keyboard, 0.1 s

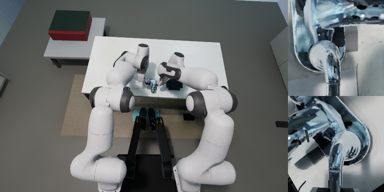R 173 1065 590, -24 94 -23, 67 33 67, 12. L 2 1063 634, -2 95 -32, -12 -32 -94, 12. Camera 1127, 1 91 41, 100 -2 0

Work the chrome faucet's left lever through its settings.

R> a3 s1 e4 x12 L> x12
